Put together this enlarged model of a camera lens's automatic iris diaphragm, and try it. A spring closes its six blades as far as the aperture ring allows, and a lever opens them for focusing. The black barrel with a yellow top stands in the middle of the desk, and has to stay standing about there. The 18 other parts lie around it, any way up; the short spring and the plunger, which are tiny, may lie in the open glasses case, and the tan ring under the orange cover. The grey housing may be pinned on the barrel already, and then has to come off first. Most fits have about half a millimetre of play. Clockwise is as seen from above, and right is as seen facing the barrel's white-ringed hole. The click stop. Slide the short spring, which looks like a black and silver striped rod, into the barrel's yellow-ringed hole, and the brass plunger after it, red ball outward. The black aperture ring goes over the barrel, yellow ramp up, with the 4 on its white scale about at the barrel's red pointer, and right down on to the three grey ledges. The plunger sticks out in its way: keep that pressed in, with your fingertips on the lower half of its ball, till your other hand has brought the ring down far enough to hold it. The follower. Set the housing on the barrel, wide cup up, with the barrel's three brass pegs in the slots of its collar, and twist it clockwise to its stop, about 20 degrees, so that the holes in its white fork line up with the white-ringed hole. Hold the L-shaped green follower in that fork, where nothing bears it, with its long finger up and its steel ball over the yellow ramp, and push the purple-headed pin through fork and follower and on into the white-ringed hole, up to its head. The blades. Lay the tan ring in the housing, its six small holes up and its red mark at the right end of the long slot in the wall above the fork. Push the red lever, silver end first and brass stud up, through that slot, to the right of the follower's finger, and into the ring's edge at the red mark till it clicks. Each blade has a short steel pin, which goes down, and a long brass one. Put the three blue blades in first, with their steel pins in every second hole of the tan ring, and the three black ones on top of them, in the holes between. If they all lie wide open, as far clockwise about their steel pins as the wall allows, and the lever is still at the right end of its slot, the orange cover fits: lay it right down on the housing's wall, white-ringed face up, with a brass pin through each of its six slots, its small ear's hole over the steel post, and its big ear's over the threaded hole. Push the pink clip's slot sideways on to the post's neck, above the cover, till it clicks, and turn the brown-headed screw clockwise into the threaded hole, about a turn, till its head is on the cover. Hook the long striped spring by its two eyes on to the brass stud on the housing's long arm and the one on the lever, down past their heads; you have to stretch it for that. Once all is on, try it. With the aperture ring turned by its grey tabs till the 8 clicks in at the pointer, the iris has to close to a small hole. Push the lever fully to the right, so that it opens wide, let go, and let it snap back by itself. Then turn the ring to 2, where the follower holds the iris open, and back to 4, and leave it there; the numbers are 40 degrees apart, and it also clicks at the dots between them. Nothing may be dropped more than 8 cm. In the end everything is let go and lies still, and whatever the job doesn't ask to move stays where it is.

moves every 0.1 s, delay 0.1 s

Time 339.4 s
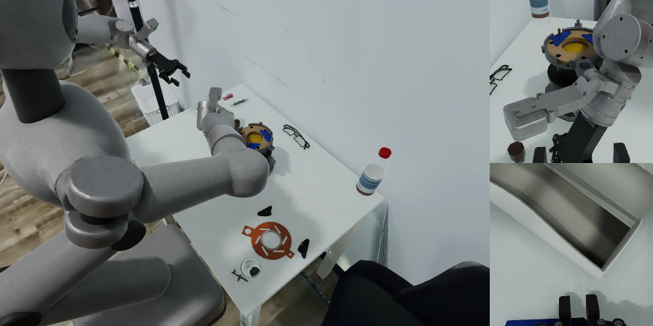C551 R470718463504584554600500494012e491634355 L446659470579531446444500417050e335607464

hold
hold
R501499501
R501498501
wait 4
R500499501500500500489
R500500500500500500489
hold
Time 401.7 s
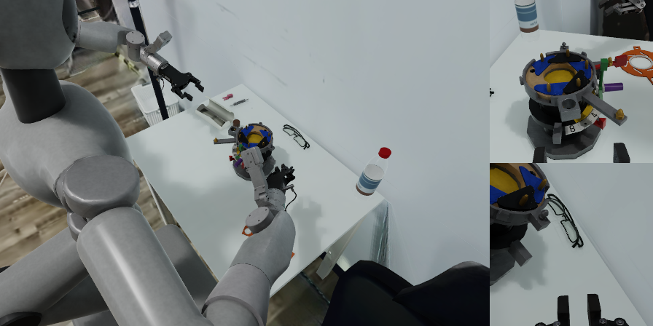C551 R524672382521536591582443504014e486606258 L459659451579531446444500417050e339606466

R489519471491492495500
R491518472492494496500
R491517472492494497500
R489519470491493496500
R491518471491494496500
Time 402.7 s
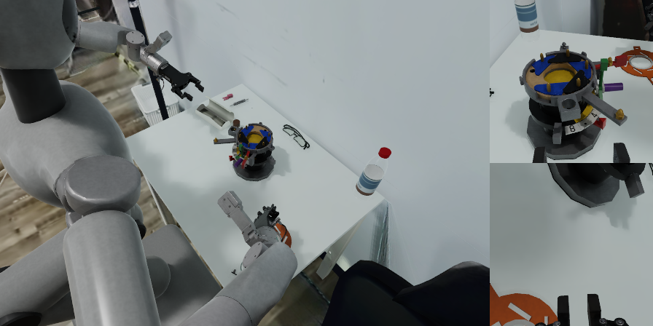C551 R511689356502560580566439544014e473601250 L459659451579531446444500417050e339606466

R489516467490493498500
R489514467491493498500
R491514465490494498500
R491514464489494499500
R495508478494497499500
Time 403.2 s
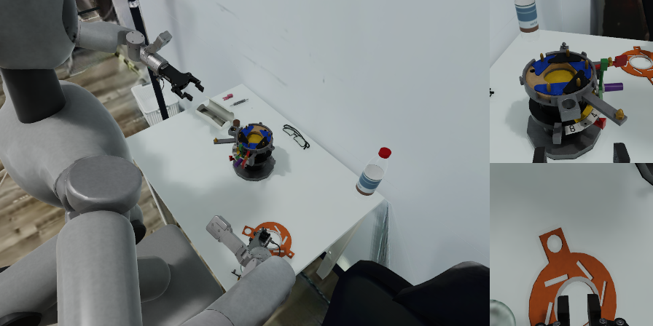C551 R504697339494573568556446563014e467598247 L459659451579531446444500417050e339606466

R496508478494497499500
R492511470491495499500
R492511466490495499500
R495507476494497500500
R496505481495498500500
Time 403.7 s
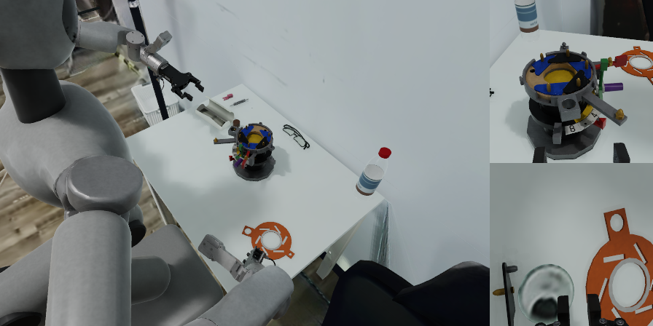C551 R500701327490581557549454574014e463596246 L459659451579531446444500417050e339606466

R496506479494497499500
R496505481495497500500
R497503485496498500500
R499503486496499499500
R499502489497499500500
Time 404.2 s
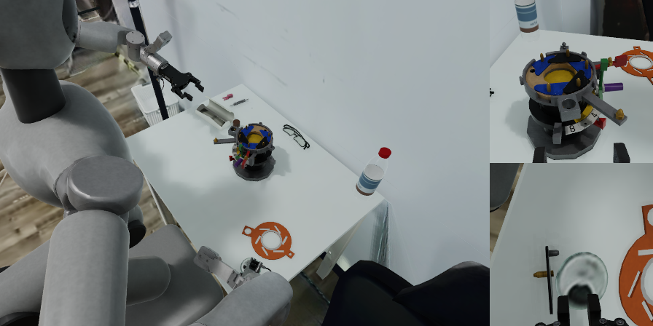C551 R498703319488586550545460580014e461594246 L459659451579531446444500417050e339606466

R498502491497499500500e501493502
R499502491e502493502
R497503491498499501500
R498502492498499500500
R500502492497500499500
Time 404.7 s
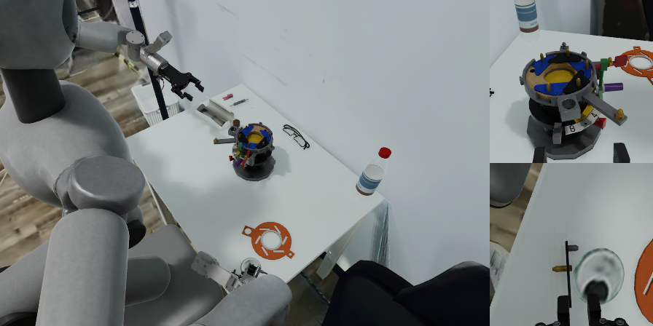C551 R497704315487587547543462582014e461592246 L459659451579531446444500417050e339606466

R500501495
R500500497
R500500497
R500500497
R501500498
R501500498
R500500498
R500500498
R500500498
R501500498
R501500498
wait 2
R500508502
R499514505501501500500
R496515508
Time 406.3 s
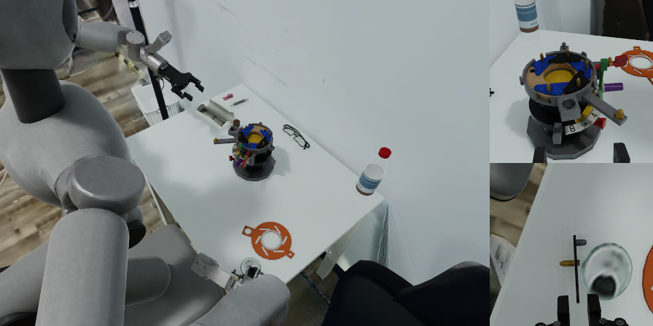C551 R497706315488588546543463583014e462592246 L459659451579531446444500417050e339606466

R497513506501500500500
R498510505
R498509503
R498507503
R498507503
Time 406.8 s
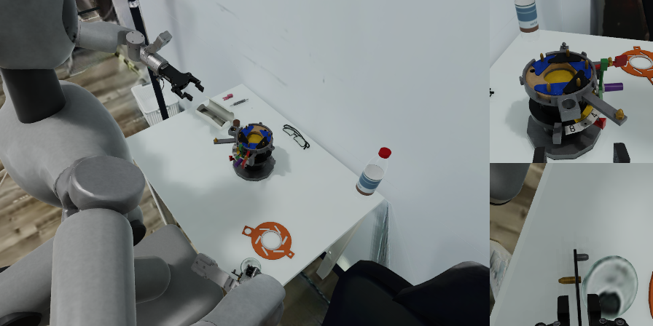C551 R496711317488588547543462582014e466595247 L459659451579531446444500417050e339606466

R499507503
R499504502
R499504501500501500495
R499504501500501500495
R498503501
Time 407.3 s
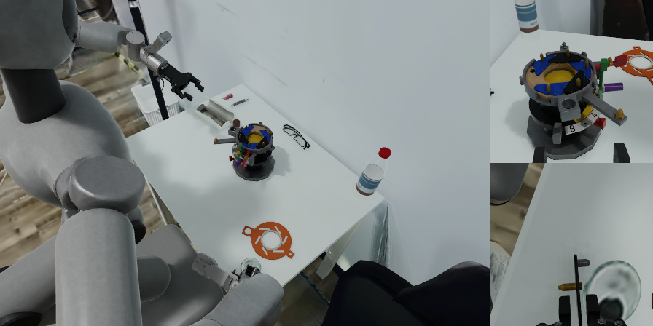C551 R496714318489588547544462582010e468596248 L459659451579531446444500417050e339606466

R499502501
hold
hold
hold
R500501500500500500492
R500500500500500500492
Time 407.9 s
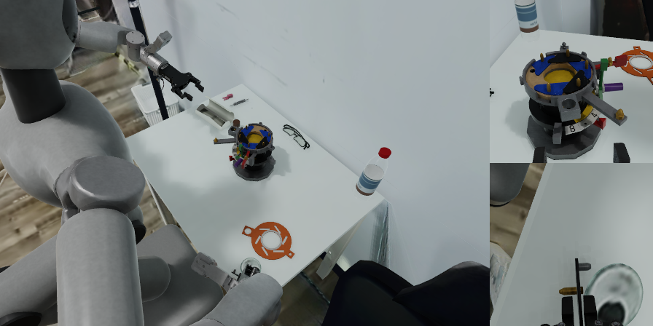C551 R495714319488588547544462582005e468596248 L459659451579531446444500417050e339606466

hold
hold
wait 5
R500490500 L503500493507502503472
R500480500 L506499487514504506472
R504474511500503502499 L508492486514504505482
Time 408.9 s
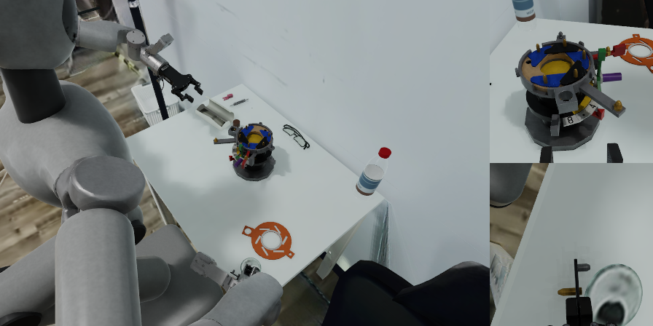C551 R495712319488588546544463582002e467595248 L459661449576538447442503418033e339606466

R507472521500505505499 L508492487513504504500
R507477522500504504499 L506494490510503503500
R506483525500506506499 L507494489510503502500
R504484532500508509499 L507496489511503503500
R505486531500506508499 L506495488510504503500
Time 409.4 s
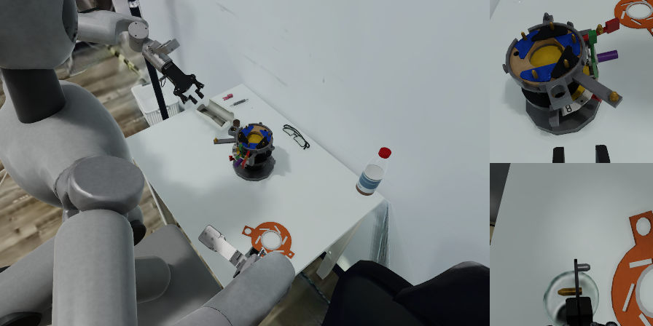C551 R497701328483587547557470576002e467596248 L462660444570555454437515424023e340604466

R504485532500506508499 L506495489511504504500
R504485534500508509499 L507495488512504504500
R504487529500507507499 L507494489510504503500
R503487529500507508499 L507495489511503503500
R503485532500509510499 L507495488513504504500
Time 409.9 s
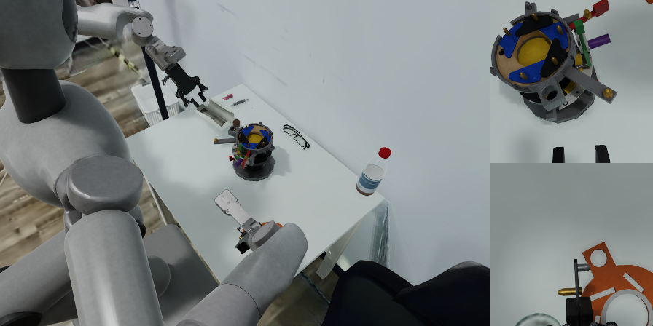C551 R498694343476584549572482567002e476600251 L464659439562569462431523431023e346601469

R503487528500506508499 L506495488510504503500
R502487528500506508499 L506495488510504503500
R501485532500509510499 L507496487512504505500
R500488526500507508499 L507495488510504503500
R500488526500507508499 L507495489511504503500
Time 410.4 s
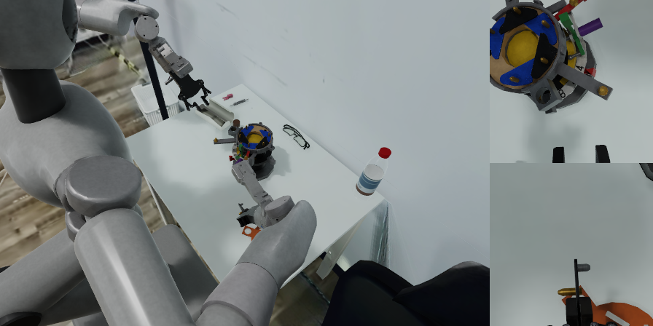C551 R498688357469579553584496555002e484604257 L467658434553580473425530441023e356596471

R499486531499509511499 L507496488513504505500
R500489525500506507499 L506495488510504503500e524493502
R499489526500507507499 L506496488510504503500e525492501
R498486531499510511499 L506497486512504505500
R498489523500506507499 L505496488509504503500
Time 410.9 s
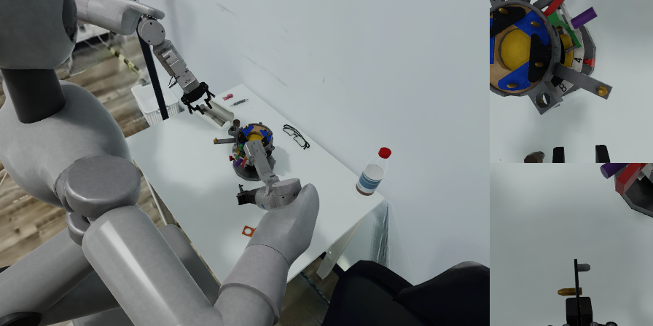C551 R497682370464574557590513541002e490607263 L469658429545588488420534451023e368591472

R498490523500507507499 L503496494504502500500
R496487530500511512499 L501498499
R497490522500506507499 L501498499
R496491521500506507499 L501498499
R494487529500511512499 L501498499
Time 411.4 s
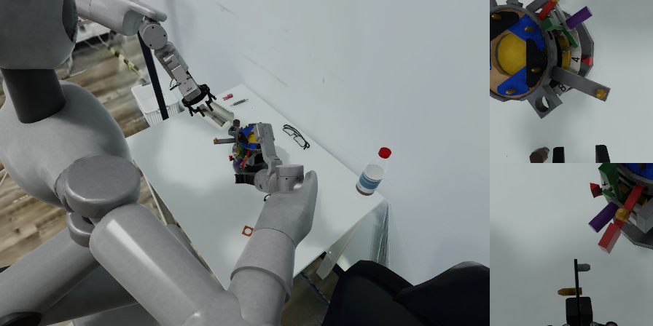C551 R495677382460568562592529527002e496609269 L470657427544590492418536455023e374588472

R491487533499511513499 L502498500
R489489532498511513499 L502498500
R488489531499511514499
R486489530499511514499 Le501493498
R486490528499512513499 Le501493498
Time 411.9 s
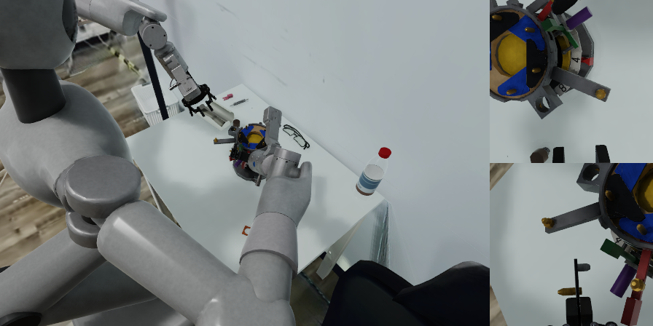C551 R491670398459559570585552506002e500612276 L470657427544589492418536455023e374588472

R483490528499511513499 L499502501
R482491527499511514499 L499502500
R481491527499511514499 L498502500
R487495515500505508499 L498502500
R487496513500504506499 L498503500
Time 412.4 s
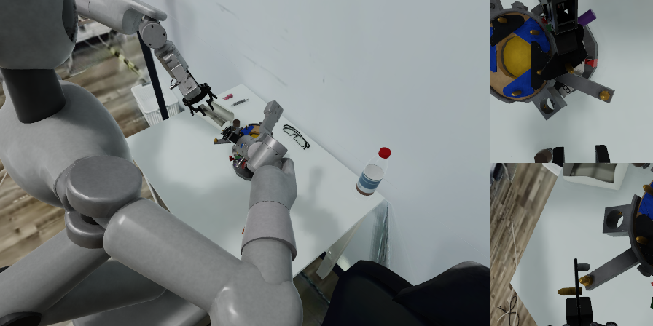C551 R484665411462551577570571488002e503616282 L471656427545589492419537455023e374587471

R488495516500508508499 L498503500
R484494515500506509499 L499503500
R490497508499503505499 L498503500
R492498507500503503499 L498503501
R492497507500503504499 L498503501e500494498
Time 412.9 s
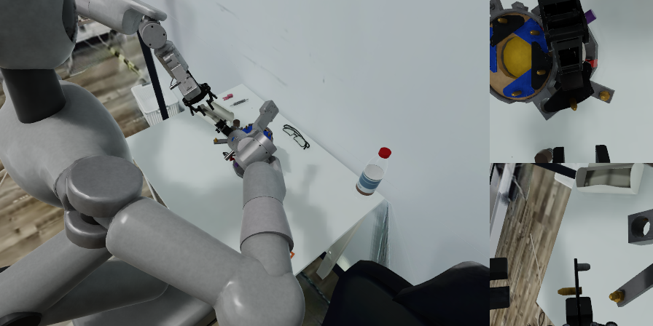C551 R480664417465547581559578481002e504618285 L471656427545589492419537455023e374587471

R490498506500502505499 L498502501e500494498
R492498506500503504499 L499501501
R493499505500502503499 L499502500
R493498505500502502499 L499503500
R494498505500502503499 L499503500
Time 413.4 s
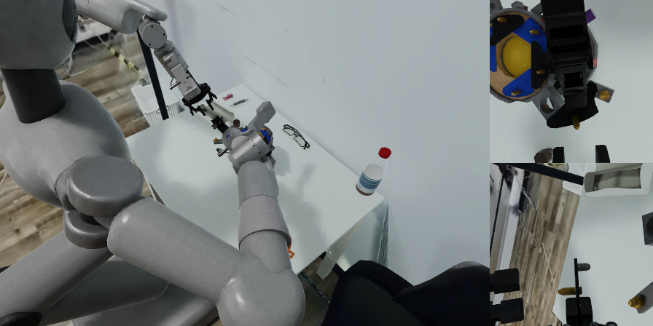C551 R477663420466545583553582477002e505619286 L470656427545589492419537455023e374585471

R492497504500502503499 L499502500
R495498503 L499502500
R496499501e499507501 L499502501
Re499506500 L499502501
R498501500 L498503501
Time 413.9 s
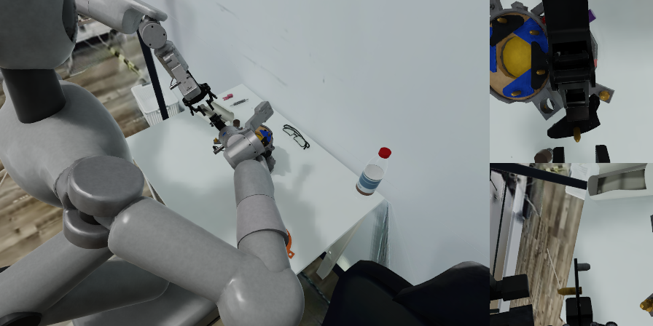C551 R475662422467544584550583476002e505621287 L471656427545589492418537455023e374585471

L498503500
L498503500
L498502500
L498502500
L498503500
L499503500
L499502501
L498502501
L498502500
L498502500
L501509499500501501495
L504515499501502501495
L504517499
L502514499500501502500
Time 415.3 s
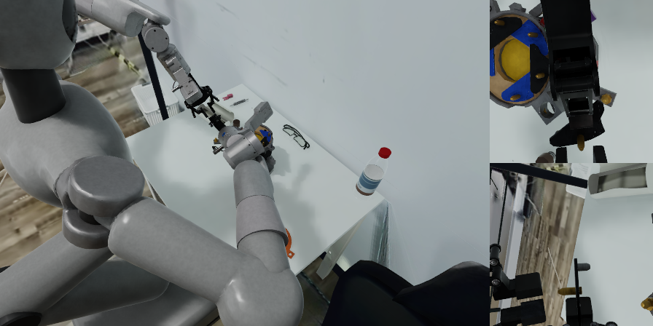C551 R475662422467544584549584476002e505621287 L472659426545589492418537457019e376586471

L500510499
L500508500
L501509500
L502509500500501500500
L501509500
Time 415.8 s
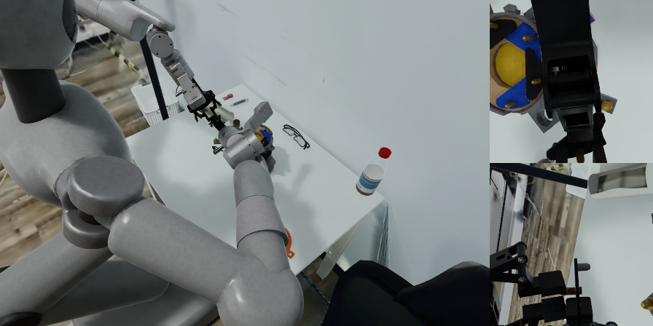C551 R475662422467544584549584476002e505621287 L473662426544589492417537458018e378587471

L500508500
L500507500500500501493
L500506500500500501493
L500505500
L499504500
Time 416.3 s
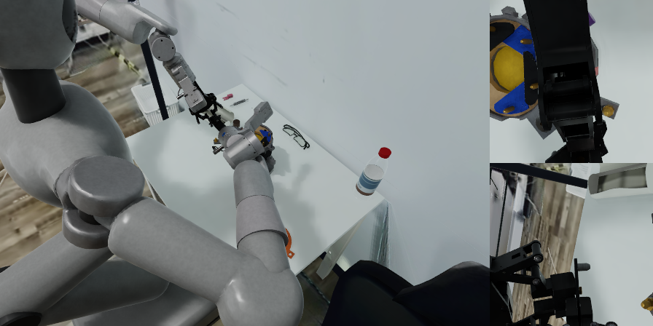C551 R475662422467544584549584476002e505621287 L474664426544589491417537459012e380588471

L498503501
L498503501
L498503501
L498503501
L498503501
L499502500
hold
hold
L500500500
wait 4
L500500500500500501489
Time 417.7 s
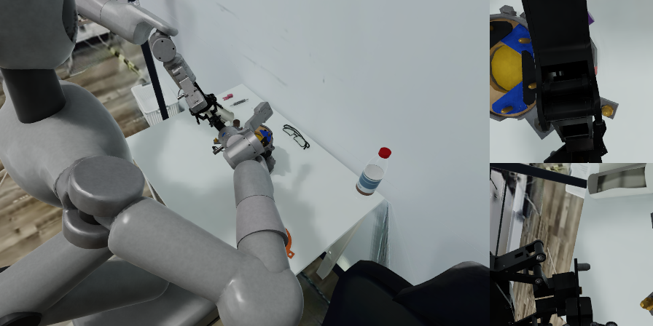C551 R475663422467544584550583476002e504621287 L474665426544589491417537459012e380588471

L500500500500500500489
hold
hold
hold
hold
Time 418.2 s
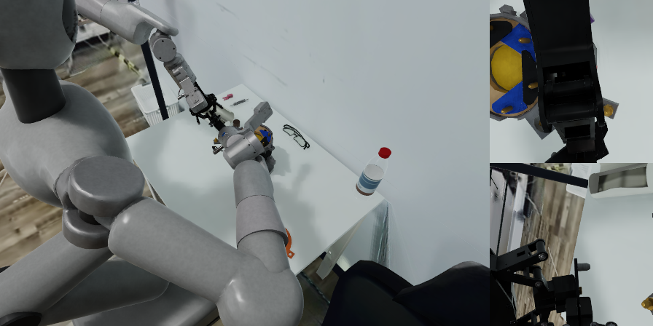C551 R474662422467544584549584476002e505621287 L474665426544590491417537459005e380588471

hold
hold
hold
R500500500500500500514
R500500500500500500508
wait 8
R502497495
R504495490
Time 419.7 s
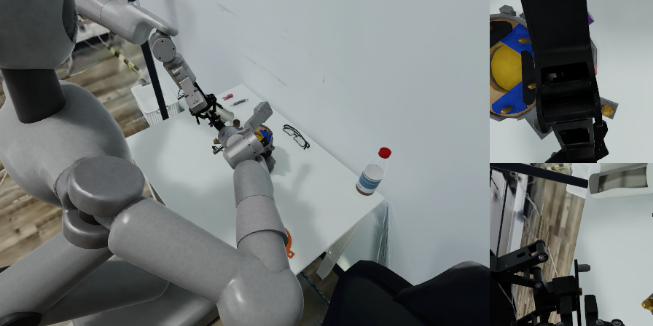C551 R474662421467544584549584476010e504621286 L474665426544590491417537459005e380588471

R504495493
R504495494
R503495493
R504495492
R502495493
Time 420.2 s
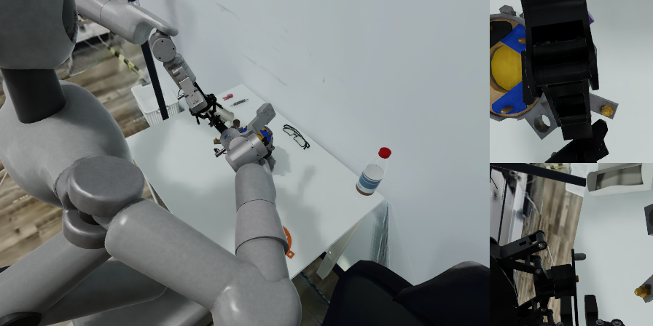C551 R476661417467544583549583476010e503619283 L474665426544590491417537459005e380588471

R502495495
R502496495
R503496495e496502493
R502496496e496503494
R500500497
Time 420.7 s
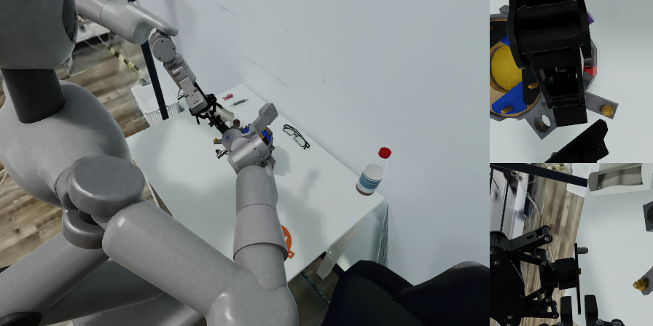C551 R478658415467543584550584476010e502618280 L474665426544590491417537459005e380588471

R499501498
hold
hold
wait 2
R507498492502498497540 L495492511502502501496
R513496484503497493540 L489484522503504502496
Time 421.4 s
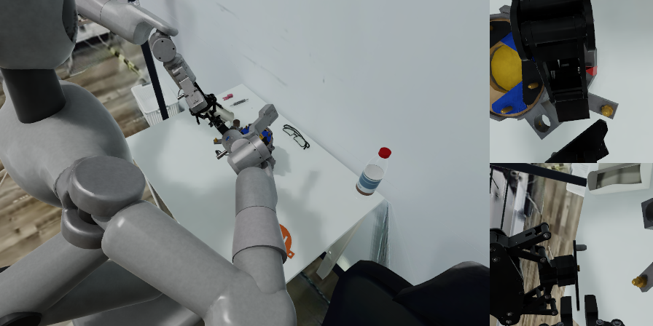C551 R477658414466543584550583477015e501618278 L474664426543590491416536460005e379587471

R518496483503498492529 L489480528503504501496
R520496482506496490510 L496484527504509502496
R524496480508495487500 L502487527506513503496
R528499478507496486500 L507492523508514504496
R527499479507495485500 L510496517508515504496
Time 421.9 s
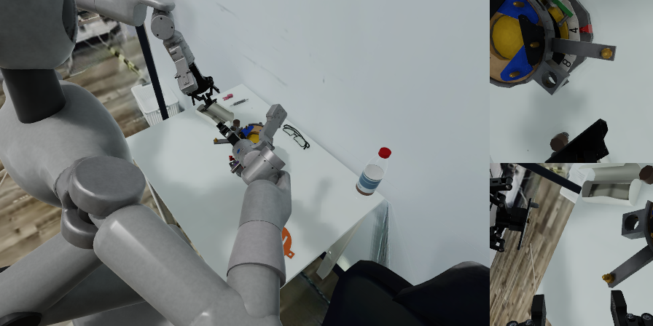C551 R486656404467541585568573491049e496614270 L471657439537592491409535478005e374582469

R526498479507495485500 L512499513507515504496
R526498479507495486500 L513501513507515505496
R527498478507495486500 L515503510508515505496
R527498478508495486500 L516505508508515504496
R526499478508495486500 L517506505507515505496
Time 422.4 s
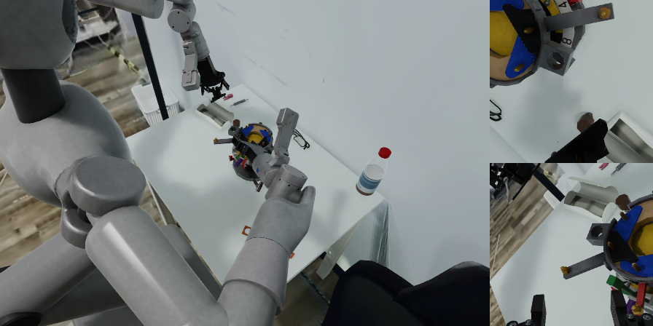C551 R499655394468538587585551509049e491609264 L478656445528596495405529510005e385577467

R525500478507495486500 L518507505507515505496
R525500478507495486500 L519509503507515505496
R526499478507495486500 L519511502507515505496
R526500478507495486500 L522512500507516505496
R525500479507495485500 L523513499507515505496e536496479
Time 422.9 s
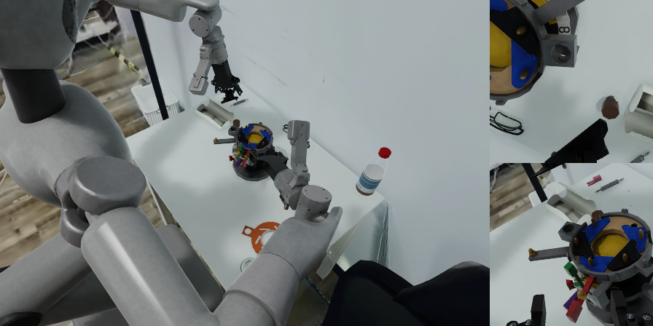C551 R511653383468533589594524524049e488607261 L488660447519598500410518540005e401577461

R525500478507495485500 L525515496507515504496e537497476
R525499478507494486500 L526515496508515504496
R515501487504497492500 L526519491507514504496
R505502497 L525521488506512504496
R499502500 L522518488504509503496
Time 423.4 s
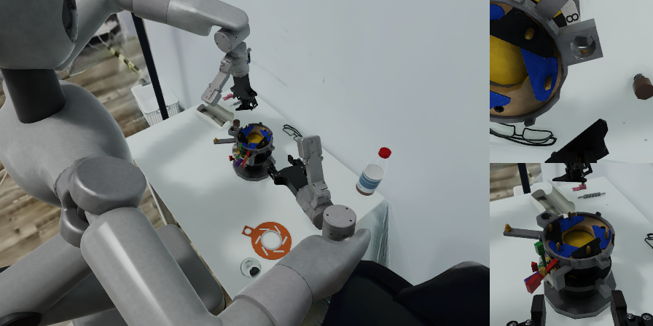C551 R521652374468531590594500533049e488607260 L501668444513599508423505564005e418580450

L517515488503506502496
L512513490502503501496
L509511490
L507508493501501501496
L506507494
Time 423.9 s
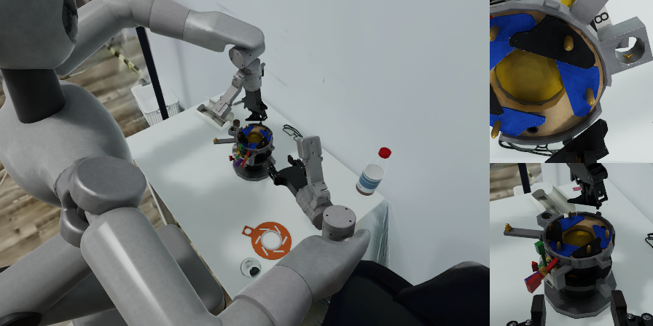C551 R521653374468531590594500533049e488607260 L509674439512599511429501570005e428585443

L505506495501502500496
L504505496
L503504496
L503505496
L504505496500501501496
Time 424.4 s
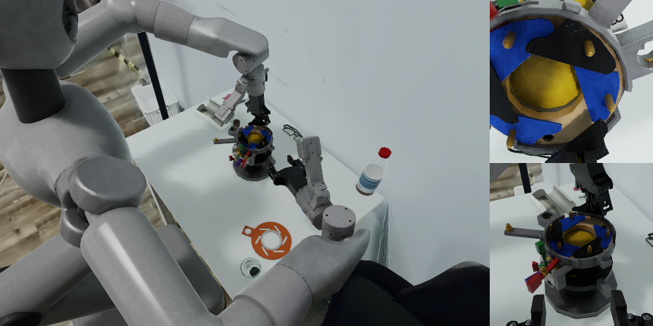C551 R521653374468531590594500533049e488607260 L511676436512599511430500571005e430588440

L503504497
L501502499
hold
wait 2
L499503500501501500496
L499505500502501499496
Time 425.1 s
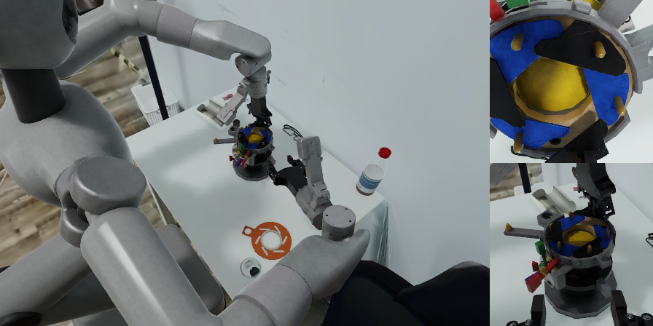C551 R521653374468531590594500533049e488607260 L512677436511599511431500572005e431589439

L500506499502501498496
L499506501
L499503502
hold
hold
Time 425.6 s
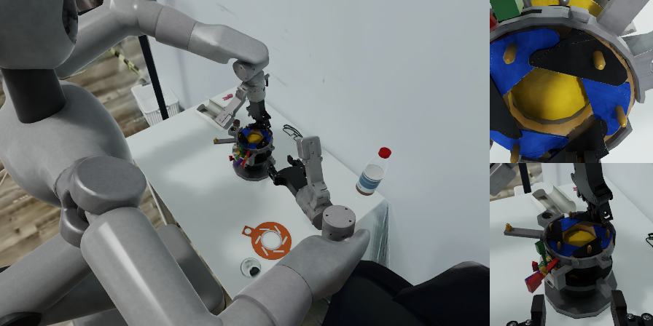C551 R521653374468531590594500533049e488607260 L512680436513598513431499573005e431589440

hold
L501501500500501500496
L501503500
L501503500
L501502499
L501501500
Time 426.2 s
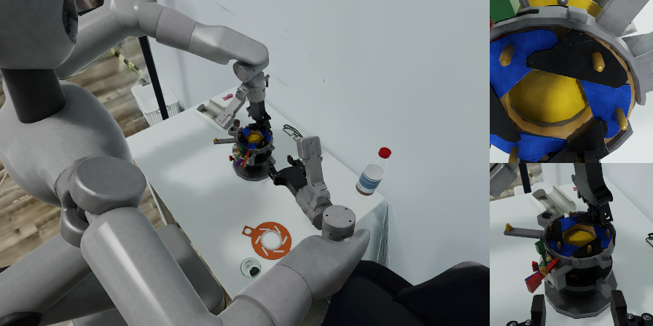C551 R521653374468531590594500533049e488607260 L512681436513598513432499573005e431590440

Le498506505
L500501500e498506506
L499501498
hold
L501499498
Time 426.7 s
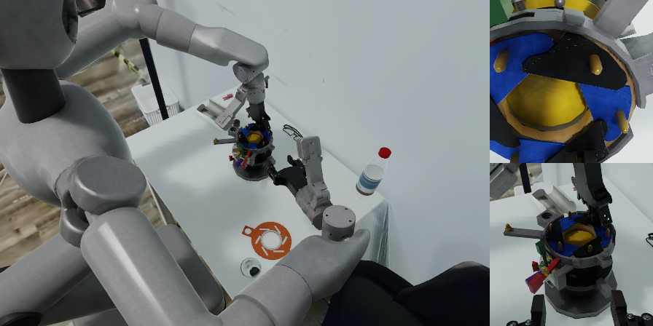C551 R521653374468531590594500533049e488607260 L511682436513598513432499573005e431591441

L502499498
L502499498
L502500498
L501500498499502499496
L501500499499503499496
L501500499499504500496
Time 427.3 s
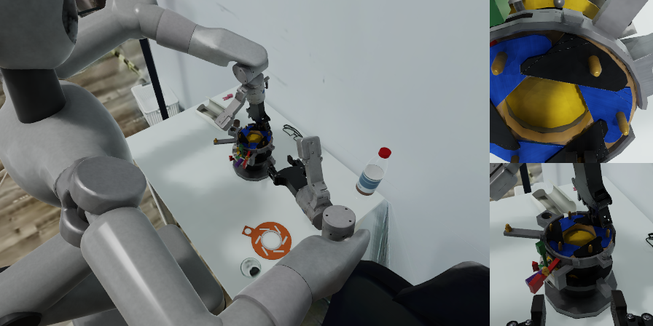C551 R521653374468531590594500533049e488607260 L512682436513598513433499574005e431592441

L501500499500504500496
L502500499500504500496
L501500499500503500496e499506503
Le499506504
hold
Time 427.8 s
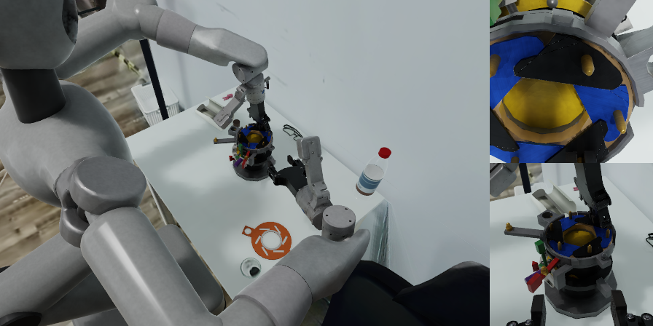C551 R521653374468531590594500533049e488607260 L512682436514598512438499578005e431592442

hold
hold
L500500499500500500514
L500500499500500500509
L500500499499500500506
hold
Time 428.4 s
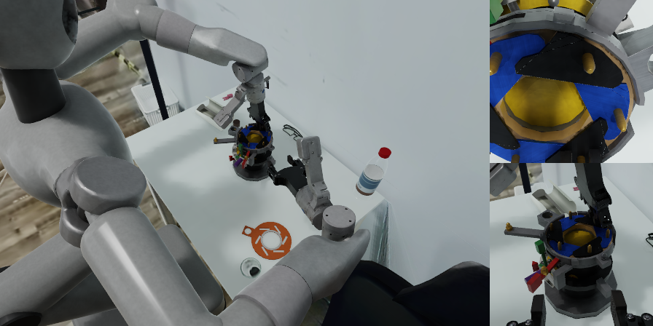C551 R521653374468531590594500533049e488607260 L512682436514598512438499578012e430593442

hold
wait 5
R496506513498504498460 L500489500
R491512526497509496460 L500478499
R489508518498505497469 L502479499
R487513512499504498487 L499485500497497499538
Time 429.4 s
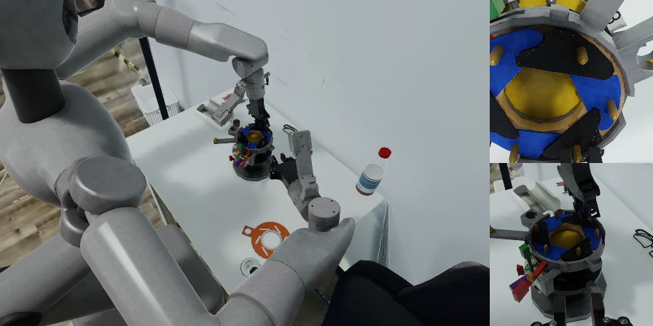C551 R519656380476534591596498527014e488607260 L512678436513598511437500578013e429591443

R488522516500508497500 L493488501493494499538
R481526518501507497500 L493485503493493498525
R477524517502507498500 L492488503492492499507
R473523517503508498500 L491492502491492499500
R472522515504509498500 L491494503491492499500
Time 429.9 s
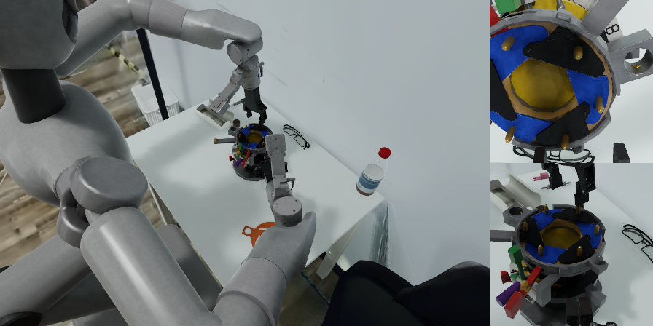C551 R513666389492533594599490512002e489609261 L507673437513599500429509570050e424589448

R469518513506511500500 L489494503489490499500
R466515512508513501500 L487494503488488499500e481493515
R474510507505507502500 L491496503492493499500e487490508
R476508503505507504500 L490496506493493499500
R479504502508514502500 L486495505489489499500
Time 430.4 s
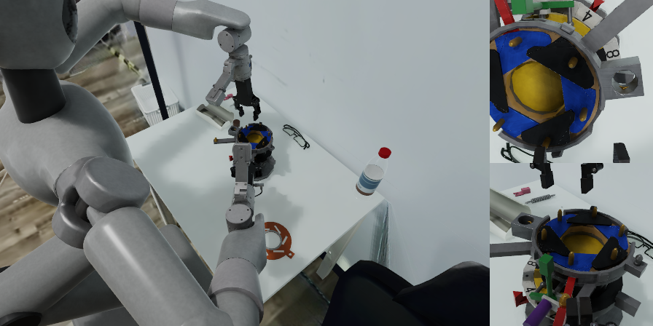C551 R501673394511523597599488492002e490614263 L502672438516598484419522554050e416588456

R471507499508514505500 L484494508487487499500
R474507497508514506500 L485493505486487499500
R481518493508513506500 L485493504486487499500
R483528492507511507500 L485494504487488499500
R491522494502507505500 L486494504487488498500
